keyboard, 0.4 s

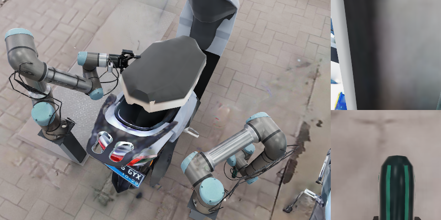R 516 1993 575, -8 98 -18, -90 0 43, 33. L -145 1226 951, 98 20 5, -17 92 -35, 72. Camera 2066, 0 88 47, 100 0 0

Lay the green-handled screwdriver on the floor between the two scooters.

R> f14 x33 L> a3 f12 s6 i2 l1 x40
